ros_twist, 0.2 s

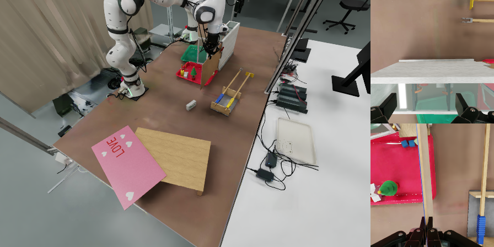R 495 -171 270, -1 -3 -100, 100 -6 -1, 5. L 520 291 402, 0 1 -100, -4 -100 -1, 87. Camera 846 -1158 864, -30 51 -81, 87 48 -2

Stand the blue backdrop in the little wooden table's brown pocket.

right_twist: {linear: {x: -0.004, y: -0.084, z: -0.001}, angular: {x: 0.00, y: 0.01, z: 0.00}}
right_gripper: {position: 0.000}
left_twist: {linear: {x: 0.000, y: 0.000, z: 0.000}, angular: {x: 0.00, y: 0.00, z: 0.00}}
left_gripper: {position: 0.088}
